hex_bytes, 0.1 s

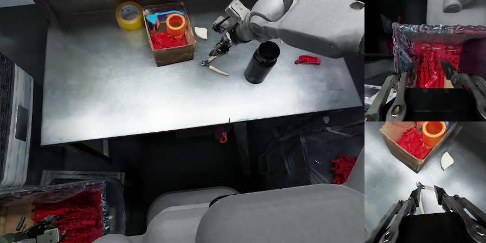R 118 779 521, -37 90 23, 54 0 84, 38. L -422 937 -105, 26 95 16, 16 12 -98, 56. Camera 849, 0 95 30, 100 0 0

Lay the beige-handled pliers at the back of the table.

7C27B57D67FF7D77CC9318008008008008008005D9
